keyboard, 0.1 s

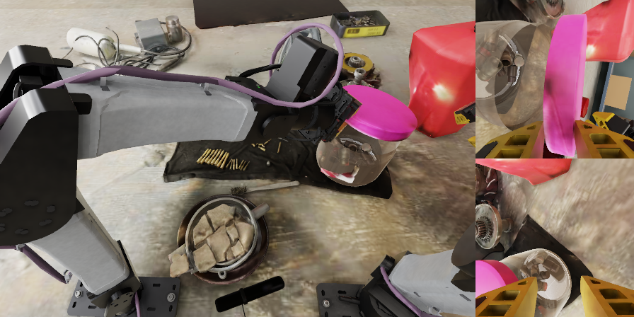R 413 355 328, 6 83 55, 48 46 -75, 33. L 197 351 363, 76 49 42, 42 -87 24, 23. Camera 548, -2 80 60, 100 2 0

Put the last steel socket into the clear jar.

L> f1 w1 x23
